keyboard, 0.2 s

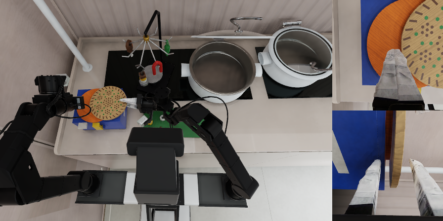R -195 709 320, -100 0 6, 0 -100 -1, 39. L -364 643 303, -1 84 54, 100 -1 4, 0. Camera 844, -1 93 37, 100 1 0

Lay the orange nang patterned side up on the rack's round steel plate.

R> a1 s1 x39
